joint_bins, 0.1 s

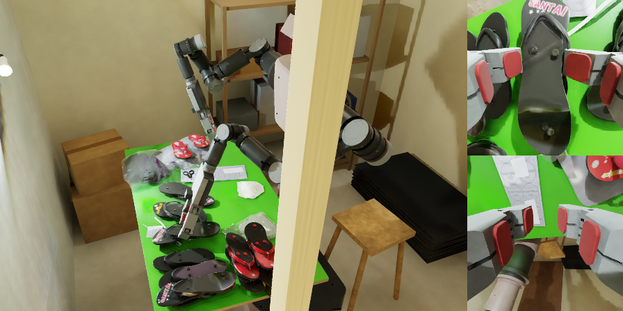R joints -34 77 -123 99 80 -127 -93, 299 -271 150, -26 28 -92, -34 -92 -19, 43. L joints -132 -114 154 -63 -1 97 -48, 561 168 41, 45 11 -89, -26 -93 -25, 31. Camera 746 1242 1120, -28 -78 -56, -94 34 0

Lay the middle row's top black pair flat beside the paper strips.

128 128 128 128 128 128 128 114 131 126 124 129 134 128 131 5
